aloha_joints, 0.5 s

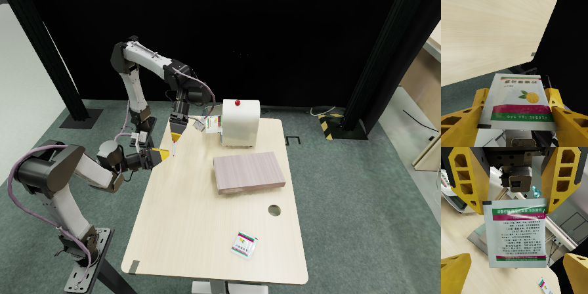R joints 79 98 26 74 56 -45, 206 12 182, 92 38 2, 27 -69 67, 93. L joints -26 91 79 -64 47 -42, 236 59 215, -17 -72 -67, 25 -69 68, 68. Camera 444 -575 836, -5 69 -72, 100 6 0
[-0.455, 1.587, 1.372, -1.119, 0.816, -0.739, 0.73, 1.371, 1.706, 0.457, 1.298, 0.983, -0.781, 0.99]

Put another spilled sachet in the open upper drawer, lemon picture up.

[-0.393, 1.538, 1.432, -1.224, 0.718, -0.644, 0.70, 1.336, 1.342, 0.275, 0.858, 0.921, -0.558, 1.00]
